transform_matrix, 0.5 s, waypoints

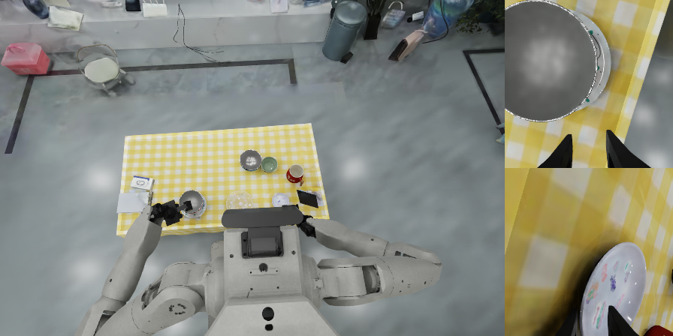R 322 -164 24, 58 43 -69, 66 26 71, 21. L 299 358 135, 16 -23 -96, -95 -28 -9, 24. Camera 55 29 1361, 35 -2 -94, -5 -100 1
right matrix: -0.483 0.657 0.579 0.322 0.866 0.256 0.430 -0.164 0.134 0.709 -0.692 0.024; gripper: 0.021
left matrix: 0.253 -0.955 0.156 0.299 -0.931 -0.284 -0.230 0.358 0.264 -0.087 -0.960 0.135; gripper: 0.024

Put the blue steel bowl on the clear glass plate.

right matrix: -0.474 0.727 0.497 0.297 0.864 0.276 0.420 -0.165 0.168 0.628 -0.759 0.058; gripper: 0.022
left matrix: 0.252 -0.955 0.157 0.300 -0.931 -0.284 -0.230 0.358 0.264 -0.088 -0.960 0.135; gripper: 0.025
